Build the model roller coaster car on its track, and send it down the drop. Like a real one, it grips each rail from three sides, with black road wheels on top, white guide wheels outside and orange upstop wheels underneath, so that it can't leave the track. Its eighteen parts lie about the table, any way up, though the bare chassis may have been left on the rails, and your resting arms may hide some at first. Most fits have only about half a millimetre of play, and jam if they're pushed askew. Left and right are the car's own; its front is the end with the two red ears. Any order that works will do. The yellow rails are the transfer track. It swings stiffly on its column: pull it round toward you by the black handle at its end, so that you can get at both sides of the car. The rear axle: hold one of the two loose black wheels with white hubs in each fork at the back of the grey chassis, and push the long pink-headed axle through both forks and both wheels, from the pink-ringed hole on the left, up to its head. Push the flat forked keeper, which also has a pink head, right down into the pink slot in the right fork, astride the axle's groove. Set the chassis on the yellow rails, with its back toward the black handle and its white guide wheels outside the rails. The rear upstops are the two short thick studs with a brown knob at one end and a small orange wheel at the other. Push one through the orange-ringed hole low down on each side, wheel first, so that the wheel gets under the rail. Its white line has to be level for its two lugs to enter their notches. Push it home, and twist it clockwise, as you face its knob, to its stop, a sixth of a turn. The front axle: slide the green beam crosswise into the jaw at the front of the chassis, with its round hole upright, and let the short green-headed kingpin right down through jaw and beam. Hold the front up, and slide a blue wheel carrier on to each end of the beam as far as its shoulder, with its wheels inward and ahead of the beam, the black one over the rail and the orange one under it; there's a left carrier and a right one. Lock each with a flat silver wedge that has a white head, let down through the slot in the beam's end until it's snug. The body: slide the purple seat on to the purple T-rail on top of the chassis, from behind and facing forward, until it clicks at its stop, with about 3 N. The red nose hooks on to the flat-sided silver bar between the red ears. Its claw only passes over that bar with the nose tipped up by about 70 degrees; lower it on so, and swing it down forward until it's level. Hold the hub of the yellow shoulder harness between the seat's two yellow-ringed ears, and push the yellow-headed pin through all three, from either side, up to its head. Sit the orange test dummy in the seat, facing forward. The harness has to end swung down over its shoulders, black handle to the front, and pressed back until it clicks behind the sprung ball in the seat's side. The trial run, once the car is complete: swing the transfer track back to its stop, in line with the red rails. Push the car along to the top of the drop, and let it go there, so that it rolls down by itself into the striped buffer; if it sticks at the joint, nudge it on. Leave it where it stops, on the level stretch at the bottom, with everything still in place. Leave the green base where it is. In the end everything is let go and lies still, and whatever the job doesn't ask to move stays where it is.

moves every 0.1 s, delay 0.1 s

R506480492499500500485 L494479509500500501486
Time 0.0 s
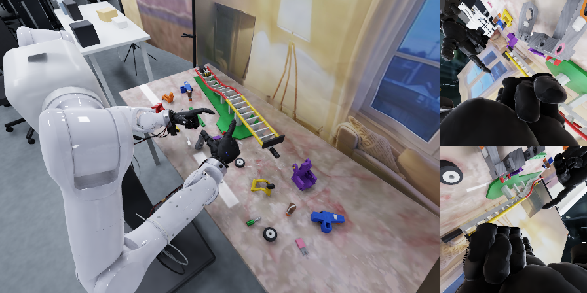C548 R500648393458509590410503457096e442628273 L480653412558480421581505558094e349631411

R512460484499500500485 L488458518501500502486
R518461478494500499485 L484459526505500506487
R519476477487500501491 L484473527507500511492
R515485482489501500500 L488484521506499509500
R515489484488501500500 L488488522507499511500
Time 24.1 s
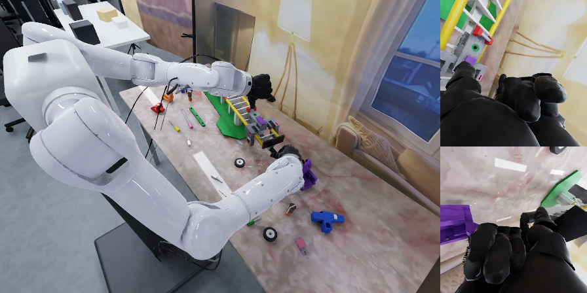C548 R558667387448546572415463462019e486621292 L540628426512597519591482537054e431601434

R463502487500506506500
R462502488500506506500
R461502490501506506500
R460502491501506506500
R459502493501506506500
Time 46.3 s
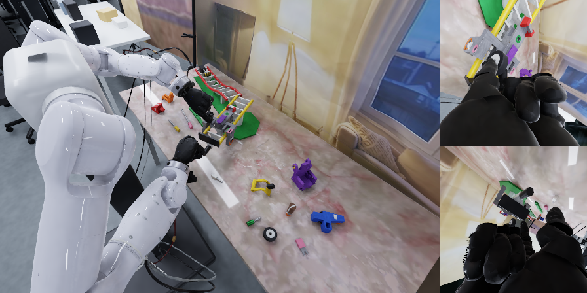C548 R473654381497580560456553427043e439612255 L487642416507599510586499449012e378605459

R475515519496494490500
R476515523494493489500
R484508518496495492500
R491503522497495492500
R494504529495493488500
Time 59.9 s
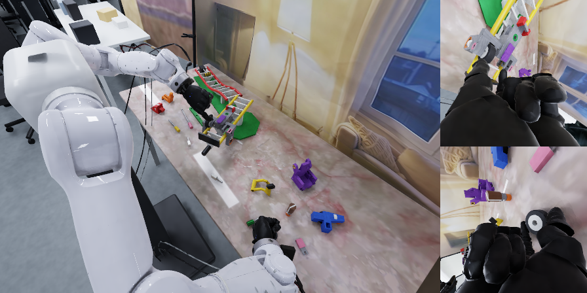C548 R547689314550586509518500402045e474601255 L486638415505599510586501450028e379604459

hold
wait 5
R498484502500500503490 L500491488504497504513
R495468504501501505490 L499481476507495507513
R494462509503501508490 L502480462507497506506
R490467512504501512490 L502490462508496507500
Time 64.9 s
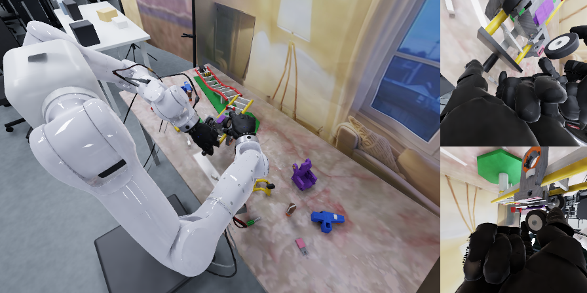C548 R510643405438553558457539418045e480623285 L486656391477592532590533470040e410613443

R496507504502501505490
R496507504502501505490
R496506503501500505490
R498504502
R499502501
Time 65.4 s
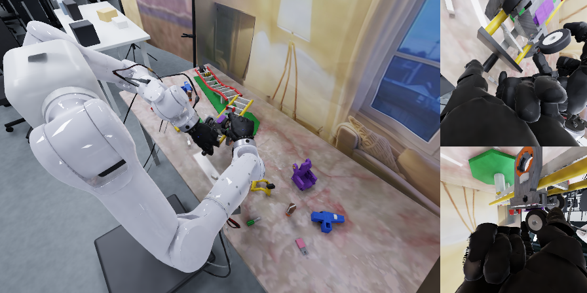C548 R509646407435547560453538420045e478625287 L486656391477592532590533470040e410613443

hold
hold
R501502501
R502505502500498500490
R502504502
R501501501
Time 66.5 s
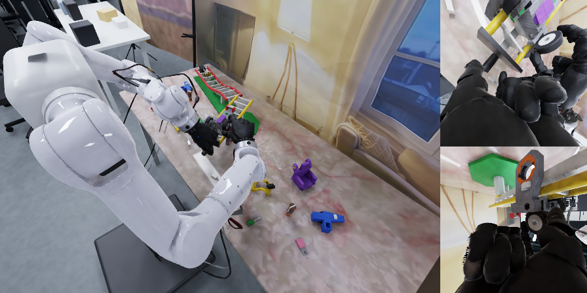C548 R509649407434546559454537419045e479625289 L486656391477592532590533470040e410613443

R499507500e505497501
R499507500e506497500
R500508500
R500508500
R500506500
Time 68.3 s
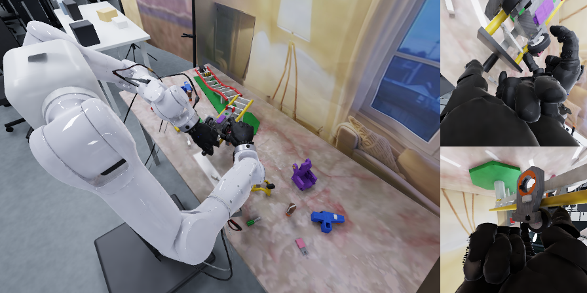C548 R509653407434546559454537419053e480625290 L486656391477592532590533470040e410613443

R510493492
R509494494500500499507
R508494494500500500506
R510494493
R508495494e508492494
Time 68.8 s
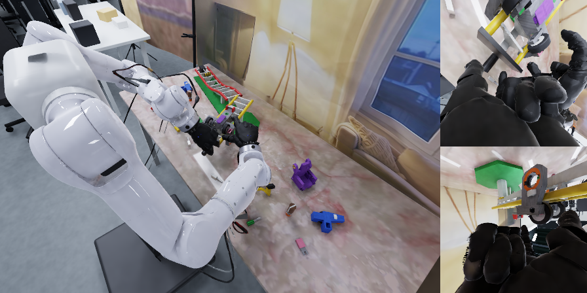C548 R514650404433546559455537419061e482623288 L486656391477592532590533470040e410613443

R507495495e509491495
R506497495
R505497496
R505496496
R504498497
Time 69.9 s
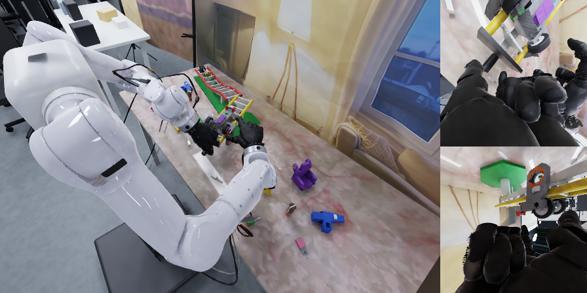C548 R517648401434546559454537419061e485620286 L486656391477592532590533470040e409612444

hold
L499477502500499500495
L498454505499498500495
L499458517498494495500
L494476528498491492500
L488490532498490495500
L487494531496489495500
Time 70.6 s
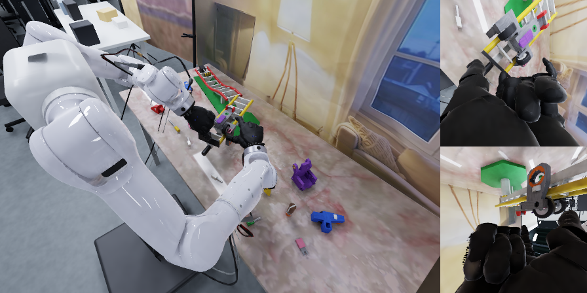C548 R517648401434546559454537419061e485620286 L482642398478594527594528478038e406610449

L487496533496488494500e467492519
L486498532497489495500e468491517
L487497532498489495500
L487498533497488494500
L487499532497489495500
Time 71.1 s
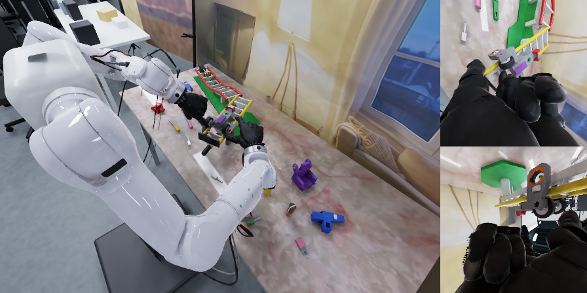C548 R517648401434546559454537419061e485620286 L476641414483597517598517497038e389606457

L486500533497489495500
L486499534497488494500
L486500533497489495500
L487501532497489495500
L486502534497488495500
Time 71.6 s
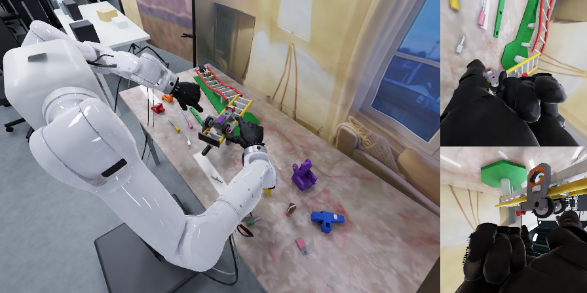C548 R517648401434546559454537419061e485620286 L470640431491599509598508516038e371601461

L486502533498489495500
L486505532498489495500
L486507533497488495500
L486509533497489496500
L489519526498492497500
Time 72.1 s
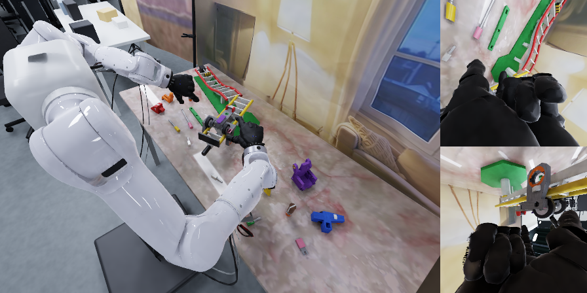C548 R517648401434546559454537419061e485620286 L463643447500600502594499535038e357593461

L492530518499494499500
L492538513499495500500e494510494
L495524507499497500500
L497525502
L501530501
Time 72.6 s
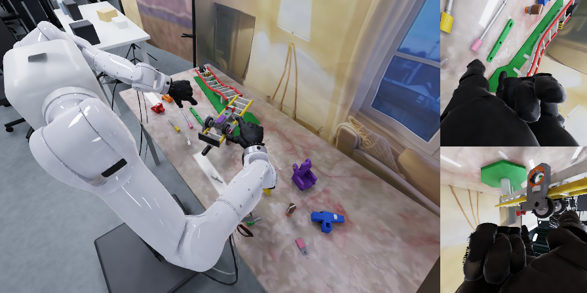C548 R517648401434546559454537419061e485620286 L461655454504600501590496542038e353594459

L498538500
L498527499
L498522500
L500520500
L499520500
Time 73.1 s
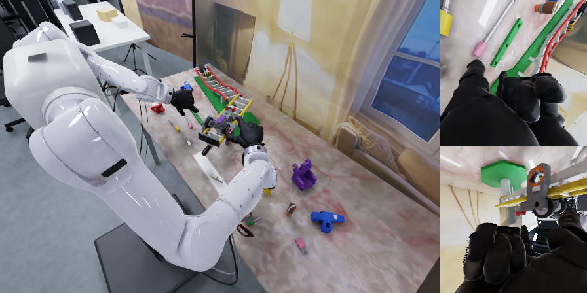C548 R517648401434546559454537419061e485620286 L460668454503600500590497543038e354599457

L499516499
L499513500
L499511500
L500510500
L500509500
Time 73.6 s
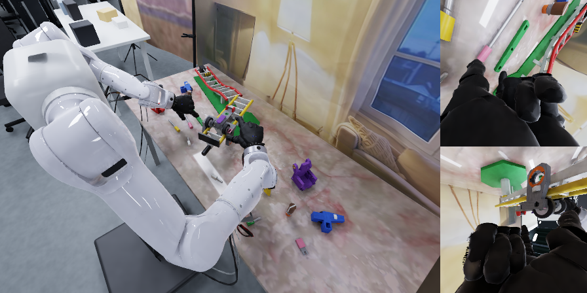C548 R517648401434546559454537419061e485620286 L460674454503600500590497543038e355602456

L500509500
L500509500
L499506499
L499503499
hold
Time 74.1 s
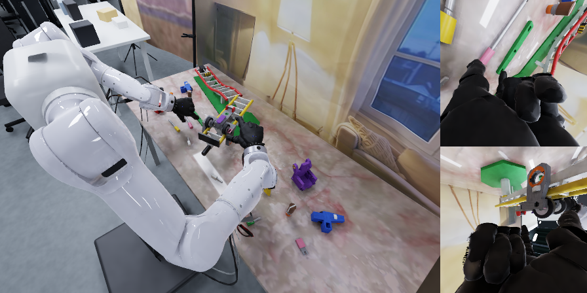C548 R517648401434546559454537419061e485620286 L460677454503600500590497543038e356603455

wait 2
L501512500
L502521501
L500523500
L500518500500499501500
L501514500
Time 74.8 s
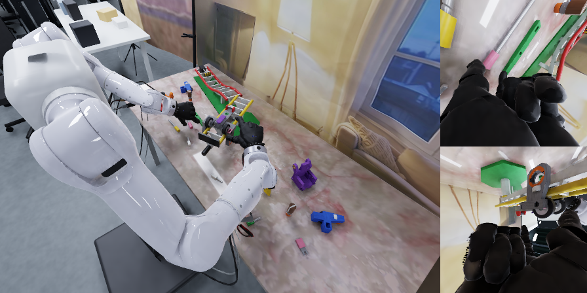C548 R517648401434546559454537419061e485620286 L461684454503600500590497543038e358606454

L501509500
L500507500500500500490
L500507500500500500490
L499508500
L500508500
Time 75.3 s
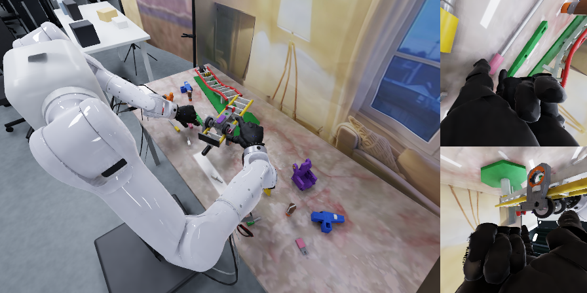C548 R517648401434546559454537419061e485620286 L461689454503600500590497543027e359609453

L500508500
L500506500
L500504500500499500494
L500502500500500500494
L499501500500500501485
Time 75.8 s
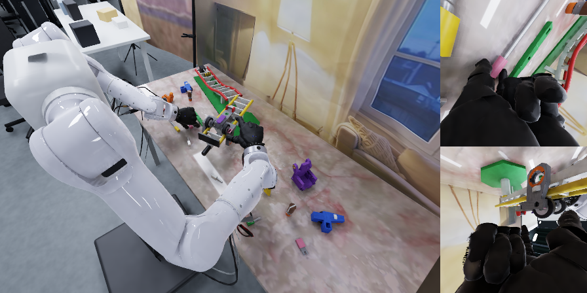C548 R517648401434546559454537419061e485620286 L461691454503600500590497544022e360610452

L499501500500500501487
L500500500500500500494
L500500500500500500494
L500500500500500500494
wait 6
R497494501500499507500 L502485499498500499490
R495488502501498514500 L504471499496500499490
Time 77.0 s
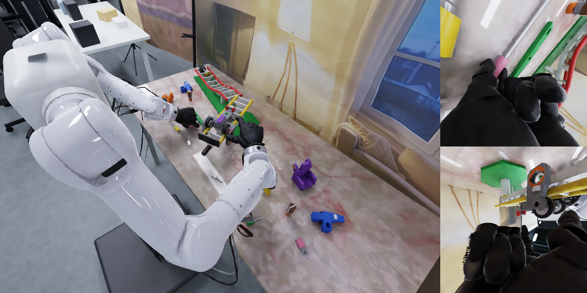C548 R516647401431543559453535419061e485620286 L460691453502600498590499544016e359609452

R496490502501499510500 L507471501497500498490
R497490503500499510493 L511471500493500495490
R495487503500499514493 L513469497487500494490
R495491502500499510500 L513471501491499495490
R494491502500499510500e506493497 L514471501491499495490
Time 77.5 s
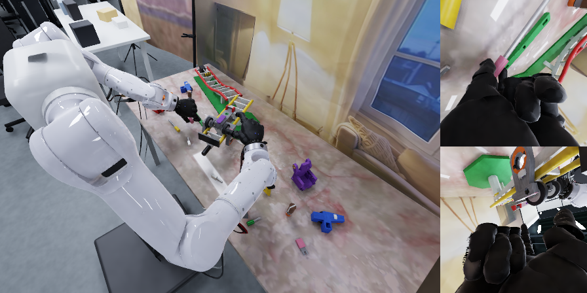C548 R514641402423527558448525418056e485620286 L464678452507599484590501544016e357604455

R494489502501499514500e507493497 L515468496487500495490
R495492502500498510500 L513471501491500495490
R495493502500498510492 L513470500491500495490
R495489502500498513492 L513468496488500495490
R495491502500499511500 L513468499491499494490
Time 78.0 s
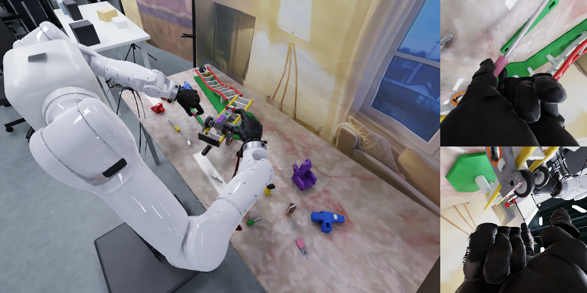C548 R512636403418508556445514418050e487618285 L470666449513592463590505544016e356600457

R495491502500499510500 L511469498492499495490
R494491502500499512500 L511466494489500495490
R494492502500499511500 L512464495490500494490
R494492502500498511492 L512464495491500495490
R495492502499498512492 L511463492490500495490
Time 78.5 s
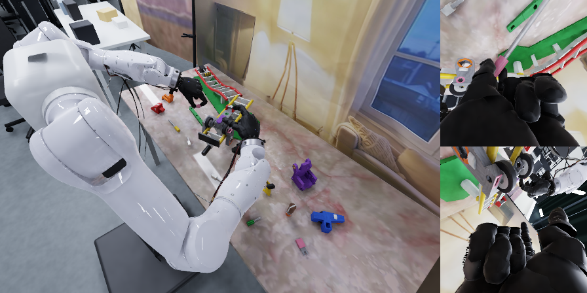C548 R510630403417490555445503417046e487617284 L475650446520582446590507544016e355597459

R495491502499499512500 L512461492490499494490
R496494501500499506500 L507476496494500496490e500502499
R495495501500499507500 L507476496494500497490e501503499
R495492502500499511500 L508471492490499497490
R493492502500499512500 L511463491490500495490
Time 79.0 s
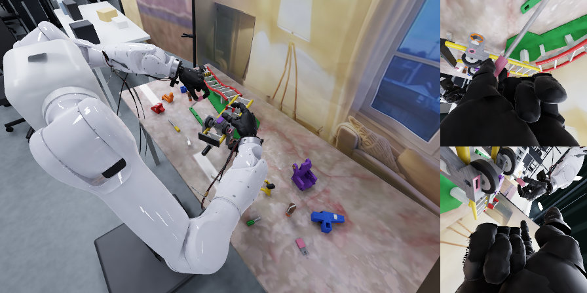C548 R509626404419475553446493416040e487616283 L479636442525570433590509543016e356597459

R495496501500499507500 L508475496495500496490
R495496501500499507492 L508475495494500496490
R496492502500499511492 L509469491490500496490
R494491502500498512500 L511463492489499494490
R494491501500498512500 L510463491489499494490
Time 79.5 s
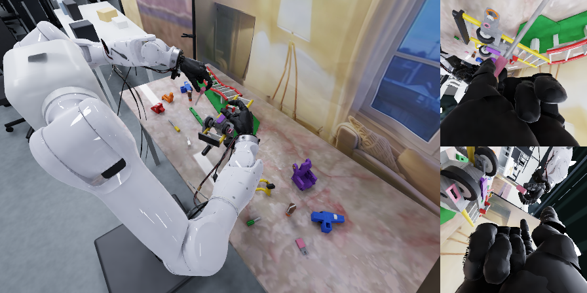C548 R507621405425460552450485415032e487616282 L483622437529556422590511542016e358598459

R494491502500499512500 L510464491489499495490
R493492502500499512500 L510465491490500495490
R493491502500498512492 L510464491489500495490
R494490502500498513492 L511464492488499495490
R494490501500499512500 L510465493489499495490
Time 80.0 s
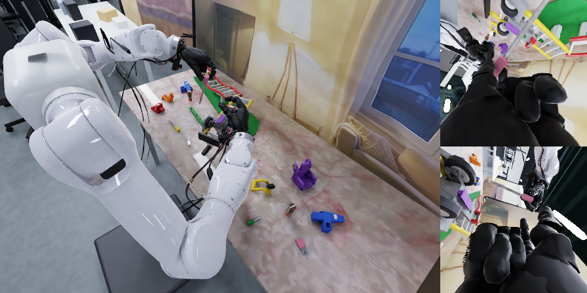C548 R504616406435443550457474414026e486616281 L488605432533536413591513540016e362600459

R496495500500499506500 L510468490487499494490
L510471489486499494490
L506482493490499496490
L505489492489499495490e505516491
L505492488485499494490e504521487
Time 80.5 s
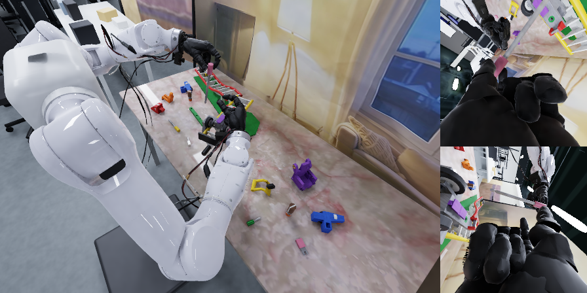C548 R503614406439438549460471413024e485616280 L492593427536513408591514538016e367605458

L503496491490500496490
L502499492491500497490
L503498492489499496490
L502501491489500496490
L501500495494500498490
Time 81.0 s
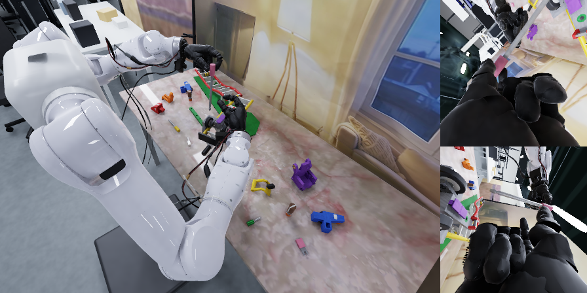C548 R503614406439438549460471413024e485616280 L493591422537491408592515536016e368612452

L501501497495499498490
L502500495493499497490
L501501493491500497490
L501501493491500497490
L502502495494500498490
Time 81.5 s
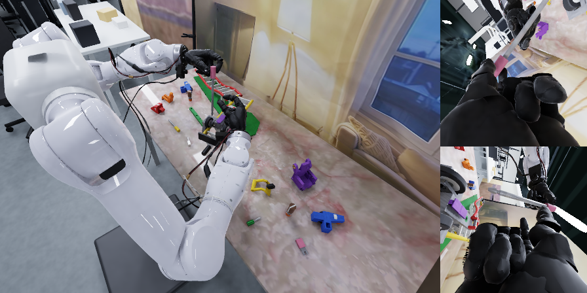C548 R503614406439438549460471413024e485616280 L494592418537476410593515534015e368617448

L501501498
hold
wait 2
R491492507499499499500
R483483514499498499500
R480479514501497499500
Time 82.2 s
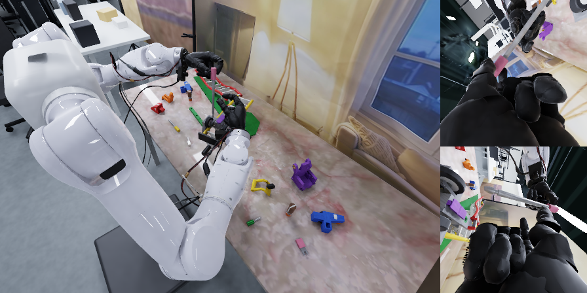C548 R501611409438439550460470413024e486617280 L494592418536474410593515533015e368618447

R482483511
R487489508500499499493
R489491506500499499493
R494496504500499500481
R496498502500499500484
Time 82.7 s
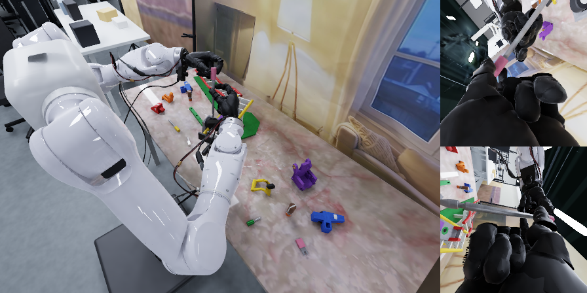C548 R496606412437439548461471413012e486617282 L494592418536474410593515533015e368618447

R497501500
R497501500
R497501500
R497501500
R498501500
R498501500
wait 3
L500500500500500500515
L500500500500500500515
L500500500500500500508
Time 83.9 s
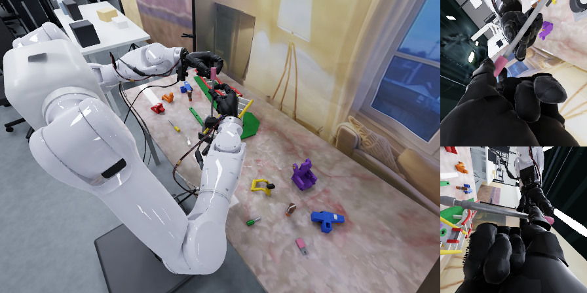C548 R494606413436440548463470412006e486617283 L494592418536474410593515533023e368618447

R503498500
R503498500
R503498499
R502499499
L496503511500500500506
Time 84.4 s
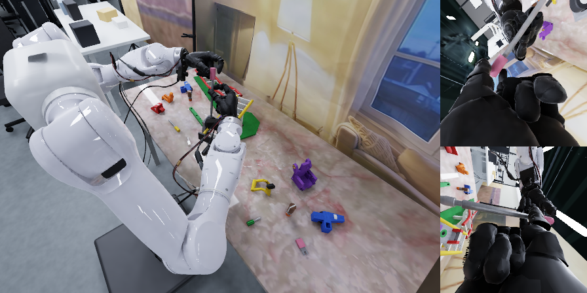C548 R495606413436440548462471412006e486617283 L494592418536474410593515533024e367618447

L492505519500500500506
L494507519
L495506515
L495506514
L495506515
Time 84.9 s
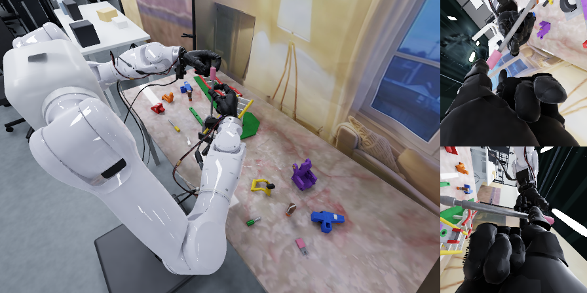C548 R495605413436440548462471412006e486617282 L492593424536474410593514533029e364616448

L496505512
L497504510
L497504509
L497504509
L497504509
